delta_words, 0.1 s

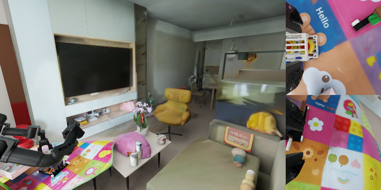R -687 782 1136, -20 86 47, 95 29 -12, 46. L -1064 976 1254, 1 100 0, -76 0 -65, 56. Camera 1021, 0 24 97, 100 0 0

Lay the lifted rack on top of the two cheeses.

R right 0 open 1 L right 6 down 4 near 5 tipaway 0 close 41
